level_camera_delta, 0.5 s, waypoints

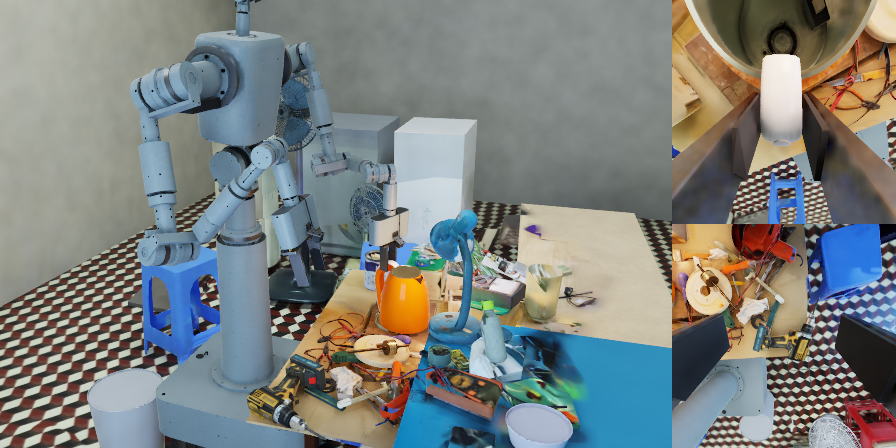R -59 624 1373, 24 97 -7, -36 3 -93, 88. L 165 809 1835, 0 100 1, -70 0 -71, 31. Camera 1017, 0 34 94, 100 0 0

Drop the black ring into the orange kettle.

R500499498 L493500503500491500494
